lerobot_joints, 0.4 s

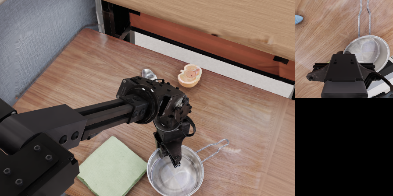R joints -11 8 29 3 50 29, 288 -51 62, 1 0 -100, -67 -74 0, 6. Camera 18 -152 607, 53 27 -81, 45 -89 0
{"j1.pos": -11.1, "j2.pos": 7.6, "j3.pos": 29.0, "j4.pos": 2.7, "j5.pos": 50.4, "j6.pos": 29.2, "grip.pos": 11}

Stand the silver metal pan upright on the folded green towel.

{"j1.pos": 0.9, "j2.pos": 5.5, "j3.pos": 32.0, "j4.pos": 0.4, "j5.pos": 50.5, "j6.pos": 45.9, "grip.pos": 0}
